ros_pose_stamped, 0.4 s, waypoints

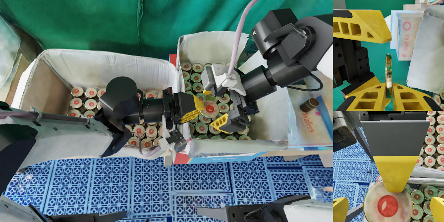R 251 -123 517, -4 64 -77, 100 5 -1, 81. L 254 -94 506, 4 -100 -1, -1 1 -100, 5. Camera 53 5 888, 46 -5 -89, -5 -100 3
right_pose: {position: {x: 0.2506, y: -0.1234, z: 0.5168}, orientation: {x: -0.650, y: -0.679, z: -0.232, w: 0.251}}
right_gripper: {position: 0.0813}
left_pose: {position: {x: 0.2544, y: -0.0942, z: 0.5065}, orientation: {x: -0.017, y: 0.710, z: -0.704, w: 0.010}}
left_gripper: {position: 0.0049}

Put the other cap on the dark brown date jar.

right_pose: {position: {x: 0.2476, y: -0.1227, z: 0.5116}, orientation: {x: -0.651, y: -0.678, z: -0.230, w: 0.253}}
right_gripper: {position: 0.0707}
left_pose: {position: {x: 0.2563, y: -0.0943, z: 0.5052}, orientation: {x: -0.023, y: 0.710, z: -0.704, w: 0.010}}
left_gripper: {position: 0.0000}
